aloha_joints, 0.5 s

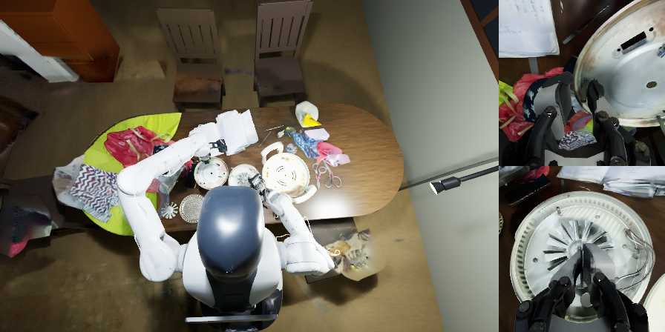R joints -97 -58 69 -114 -61 -15 24, 375 -66 103, 62 68 -39, 69 -71 -14, 0. L joints -23 -64 32 -81 -4 -22 -63, 483 165 190, 7 3 -100, -95 -30 -8, 16. Camera 66 -49 1324, 31 -2 -95, -2 -100 1
[-0.402, -1.110, 0.557, -1.421, -0.061, -0.378, -1.093, 0.13, -1.685, -1.017, 1.207, -1.988, -1.057, -0.254, 0.417, 0.00]

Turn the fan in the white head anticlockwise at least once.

[-0.402, -1.110, 0.557, -1.421, -0.061, -0.378, -1.093, 0.00, -1.627, -1.130, 1.091, -2.006, -1.141, -0.171, 0.509, 0.00]
